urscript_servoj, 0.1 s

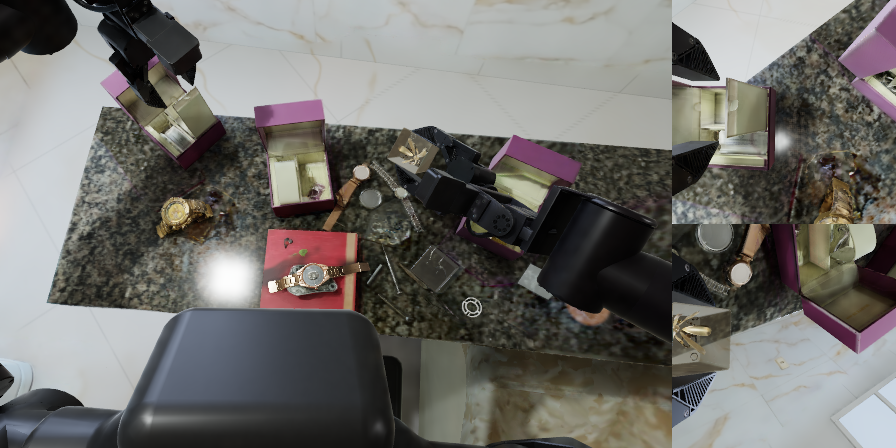R joints 80 -99 -63 -138 -40 24 -5, 460 -144 89, 67 52 -53, 73 -36 58, 59. L joints -116 49 -114 -86 13 -3 -84, 515 266 136, 0 1 -100, -80 59 1, 55. Camera 113 -52 761, 29 4 -96, 9 -100 -1
servoj([1.3897, -1.7327, -1.0973, -2.4044, -0.6968, 0.4122, -0.0812]) # right
rq_move(108) # right
servoj([-2.0249, 0.8509, -1.9853, -1.5029, 0.2355, -0.0466, -1.4605]) # left
rq_move(118) # left

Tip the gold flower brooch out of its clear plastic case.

servoj([1.3828, -1.7776, -1.0997, -2.4085, -0.6583, 0.4859, -0.1281]) # right
rq_move(124) # right
servoj([-2.0313, 0.8474, -1.9800, -1.4958, 0.2409, -0.0515, -1.4697]) # left
rq_move(117) # left
